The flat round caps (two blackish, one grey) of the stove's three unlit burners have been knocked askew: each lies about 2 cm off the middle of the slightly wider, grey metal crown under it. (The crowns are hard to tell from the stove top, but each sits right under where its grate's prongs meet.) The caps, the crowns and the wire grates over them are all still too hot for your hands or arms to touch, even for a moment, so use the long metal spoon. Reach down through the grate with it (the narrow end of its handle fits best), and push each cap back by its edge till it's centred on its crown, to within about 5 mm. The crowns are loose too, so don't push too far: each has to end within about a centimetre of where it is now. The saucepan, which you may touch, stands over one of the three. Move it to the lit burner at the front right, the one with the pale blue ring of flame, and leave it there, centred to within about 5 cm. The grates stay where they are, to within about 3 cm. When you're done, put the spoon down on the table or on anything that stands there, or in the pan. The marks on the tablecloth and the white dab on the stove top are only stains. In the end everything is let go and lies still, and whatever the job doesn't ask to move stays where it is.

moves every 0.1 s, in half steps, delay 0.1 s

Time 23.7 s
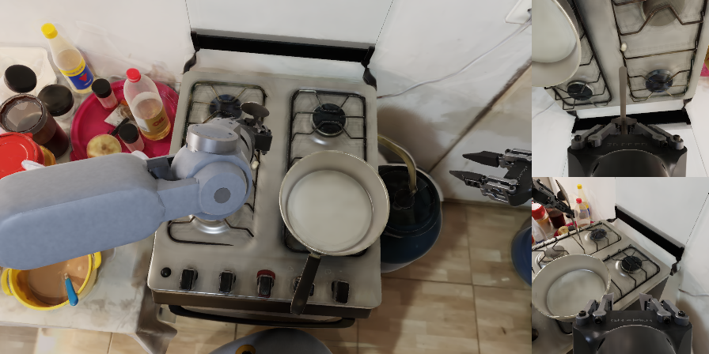C569 R586667319446567551568500573039e635613192 L498676343517574564403502524008e402599264

L390496468493454503493
L424498474493468503493
L454496487498480501493e496472491
L481498495500490500493e501474496
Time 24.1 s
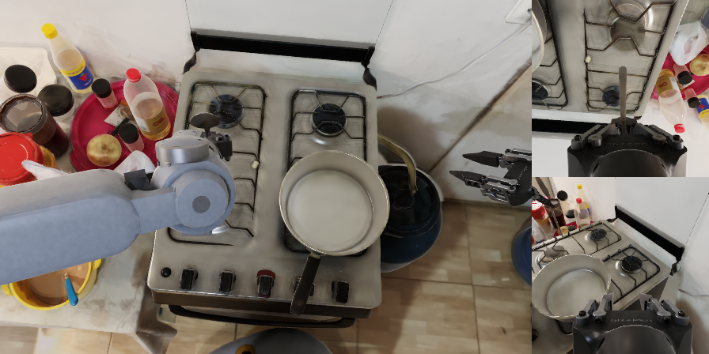C569 R586667319446567551568500573039e635613192 L478676337497578563400500495008e398597260

L494498499
L504500499
hold
hold
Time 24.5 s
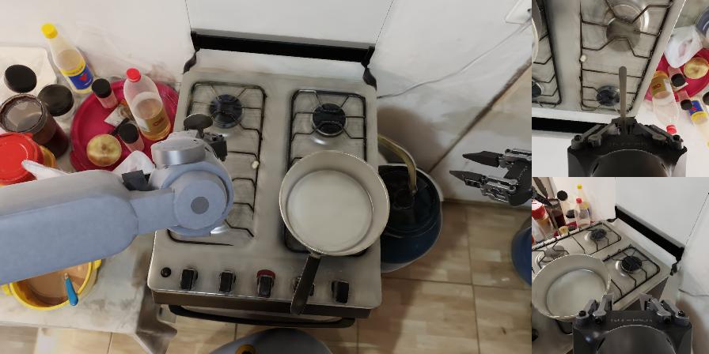C569 R586667319446567551568500573039e635613192 L476675337495578563400500492008e398595259

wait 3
L502510500
L502520499
L500540498
L500550498e510504509
L499550498e510500509
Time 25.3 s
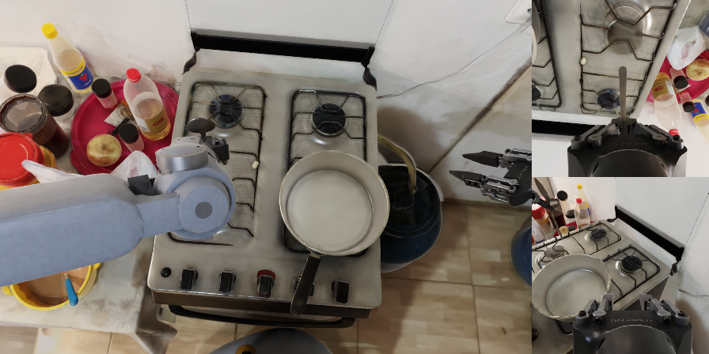C569 R586667319446567551568500573039e635613192 L477681336496578563400500493008e399597260

L498540501
L498528501
L500520500
L500508498
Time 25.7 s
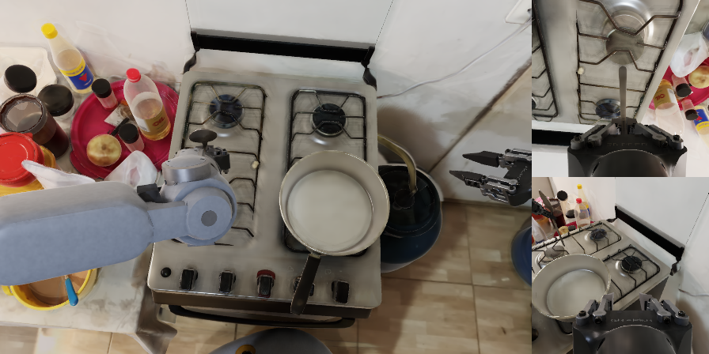C569 R586667319446567551568500573039e635613192 L477688336495578563400500493008e400598262

L500504492
L499502485
L498502481
L499500479e501486496
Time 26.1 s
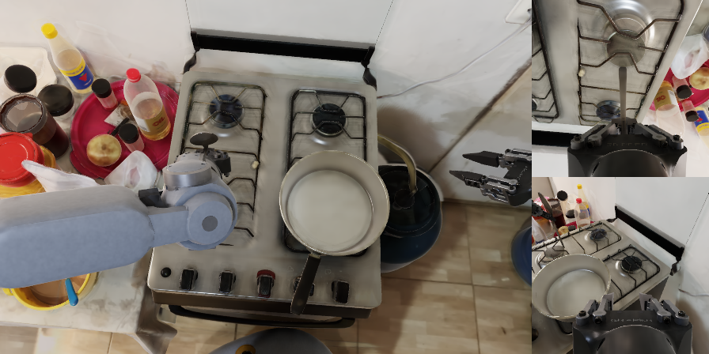C569 R586667319446567551568500573039e635613192 L477688335496578563400500493008e400598262

L499500479e501482496
L501500480
L503504480
L499502487
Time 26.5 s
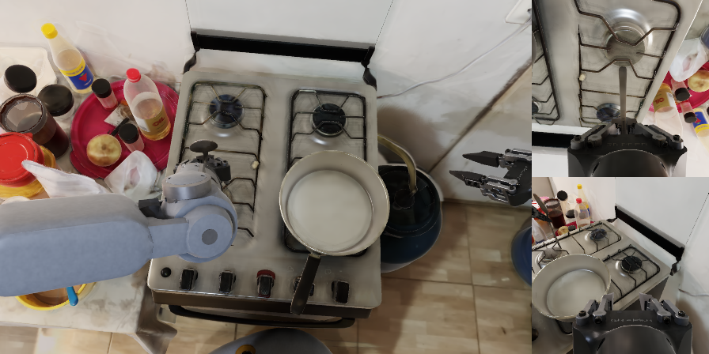C569 R586667319446567551568500573039e635613192 L477688331496578563400500493008e400596261

L498502491
L497502495
L497502497e502490499
L497502503e504488499
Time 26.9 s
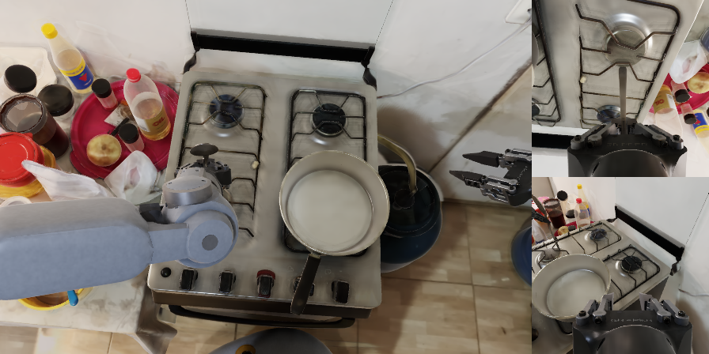C569 R586667319446567551568500573039e635613192 L477688330496578563400500493008e400596261

L500500508
L499500506
hold
hold
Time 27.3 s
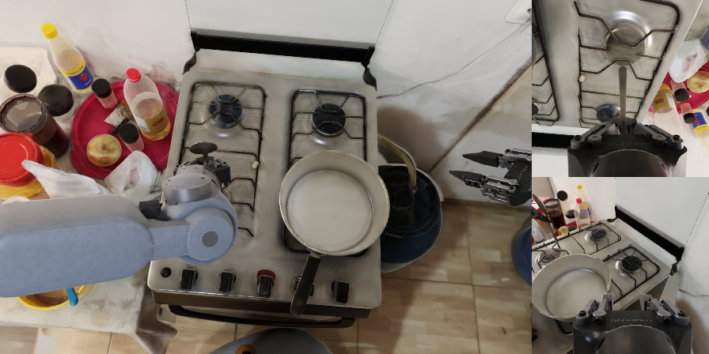C569 R586667319446567551568500573039e635613192 L477688331495578563400500493008e401594261

hold
L498490500
L500480500
L500454500
L499434498
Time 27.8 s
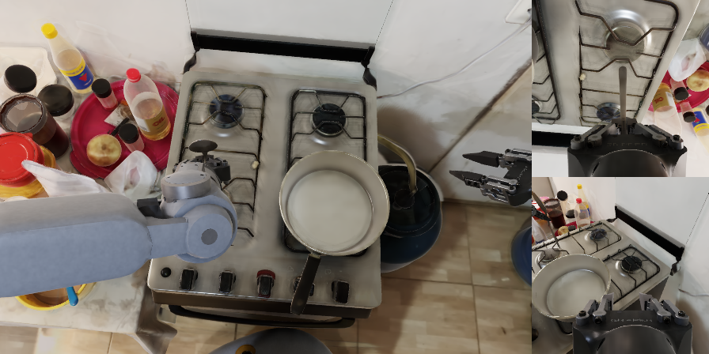C569 R586667319446567551568500573039e635613192 L477685331495578562400500493008e401592261

L509428504495494495493
L520436509486486489493e517456498
L534446520477476482493e536462513
L543454527471468477493
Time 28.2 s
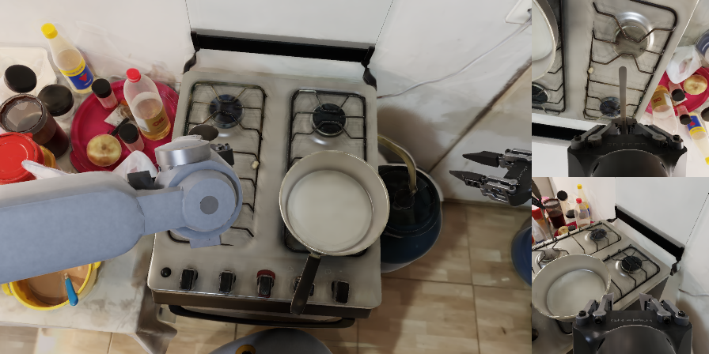C569 R586667319446567551568500573039e635613192 L481674330496584555401505485008e402586260

L543462525467464474493
L542466524467462474493
L543478518467462474493e546486521
L542486514467462474493e543484518
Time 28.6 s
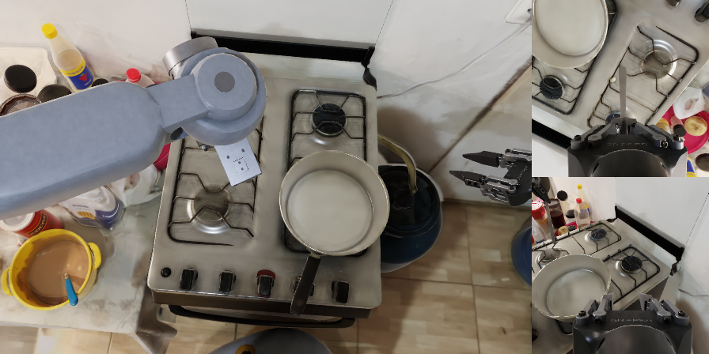C569 R586667319446567551568500573039e635613192 L491667331502595531410515459008e411585265

L541500508469462476493
L548518499467462474493
L555532486465464473493
L556536482463464473493e524530520
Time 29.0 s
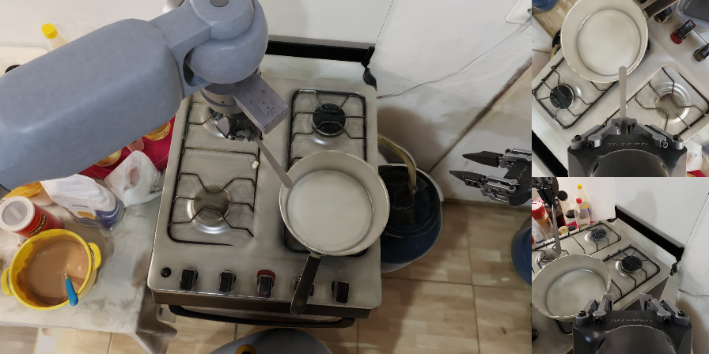C569 R586667319446567551568500573039e635613192 L502669330516598508428517433008e418588270

L562540474463464473493e521530515
L557544476467464476493
L561550467466468478493
L565548462466468478493
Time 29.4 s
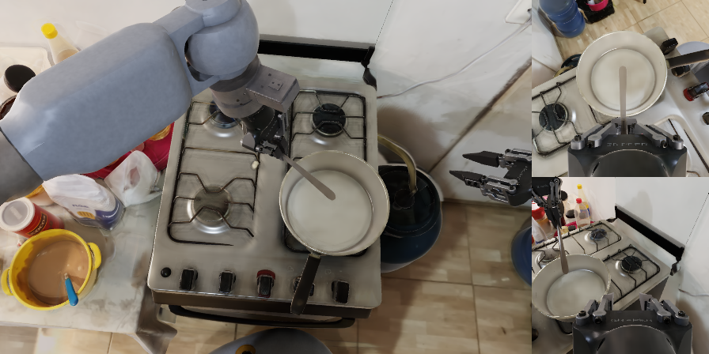C569 R586667319446567551568500573039e635613192 L515677324535593489451509413008e421597273

L552556469477478482493
L536564480488488491493e503538505
L524570485493494496493e511524505
L517576490
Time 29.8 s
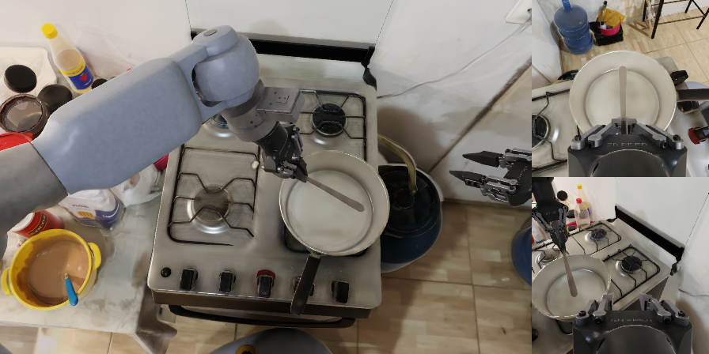C569 R586667319446567551568500573039e635613192 L526689319547586482464500407008e422608275

L508562494
L503546497
L500528502
L498520500
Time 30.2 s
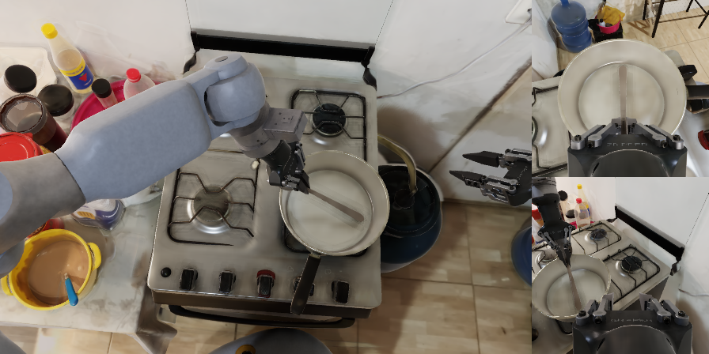C569 R586667319446567551568500573039e635613192 L527700317547586481464499407008e424613276

L500508502e504488501
L500504500e504486501
hold
hold
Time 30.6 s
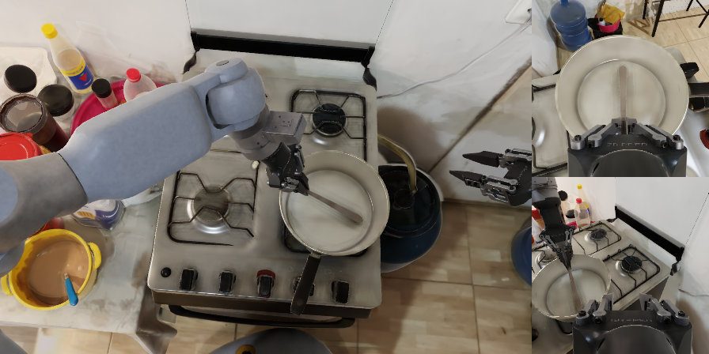C569 R586667319446567551568500573039e635613192 L527702318547586481464499407008e425612276

hold
L500500500500500500522
L500500500500500500522
L500500500500500500517
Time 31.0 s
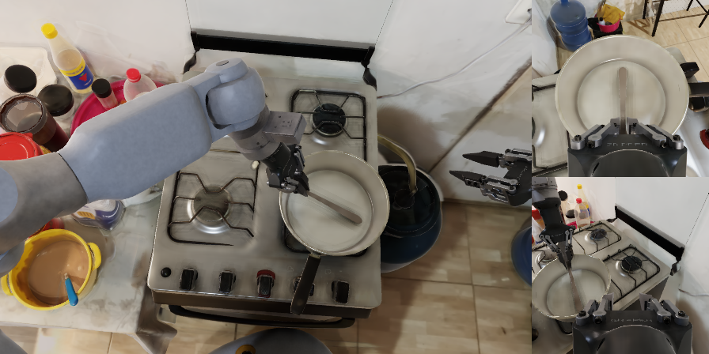C569 R586667319446567551568500573039e635613192 L527702318547586481464499407017e425612276

hold
hold
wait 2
L498488501
L495476503
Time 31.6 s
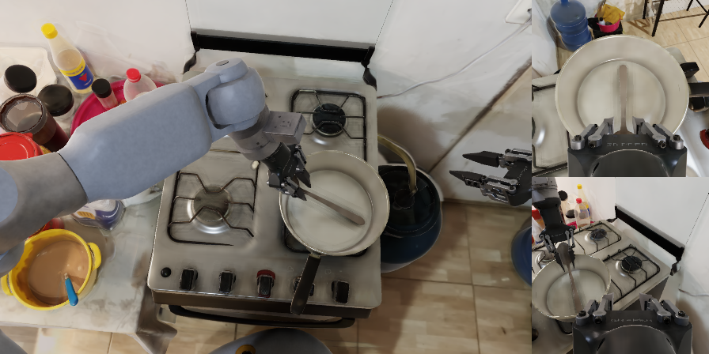C569 R586667319446567551568500573039e635613192 L527701318547586481464499407028e425612276

L489448504
L482426506
L477406509
L475398509
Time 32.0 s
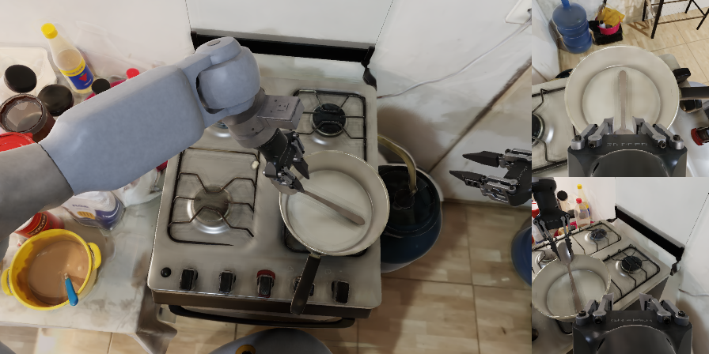C569 R586667319446567551568500573039e635613192 L525690319547586481464499407028e423605275

L473386510
L471380512
L476410513
L483442510
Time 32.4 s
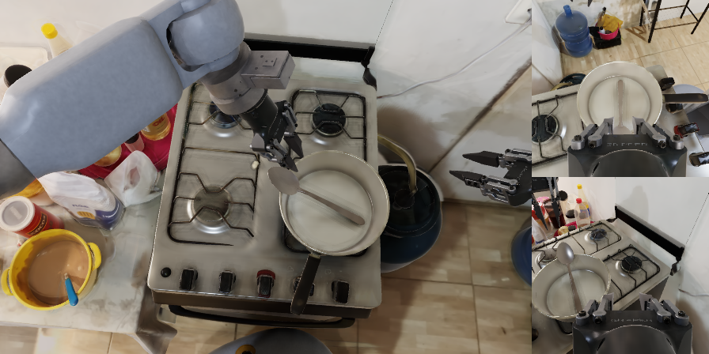C569 R586667319446567551568500573039e635613192 L519667320547586481464500407028e420594272

L491476502e499476494
L495490503e499482496
L495502503
hold
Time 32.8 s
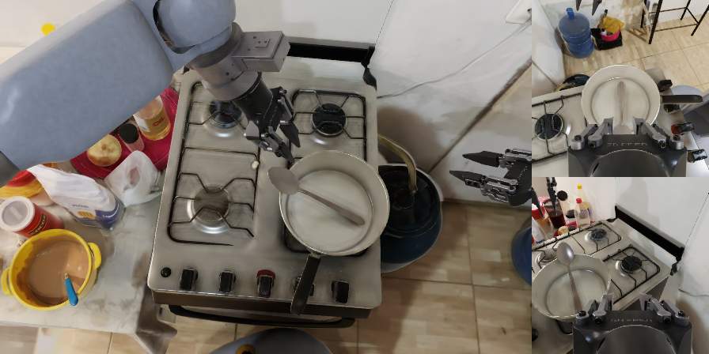C569 R586667319446567551568500573039e635613192 L518662321547586481464499407028e420590271

hold
hold
hold
hold
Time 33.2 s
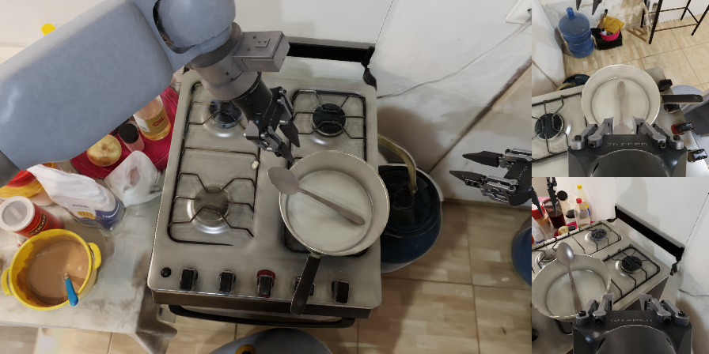C569 R586667319446567551568500573039e635613192 L518662321547586481464499407028e420590271

hold
hold
hold
hold
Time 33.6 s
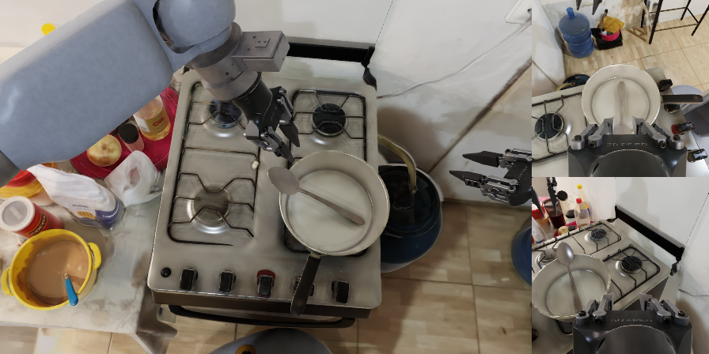C569 R586667319446567551568500573039e635613192 L518662321547586481464499407028e420590271

hold
hold
hold
hold
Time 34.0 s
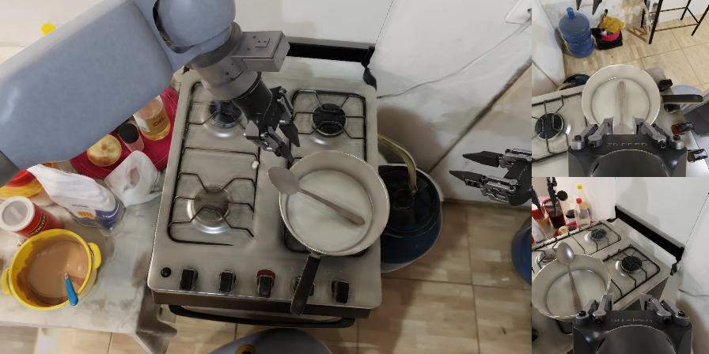C569 R586667319446567551568500573039e635613192 L518662321547586481464499407028e420590271

done
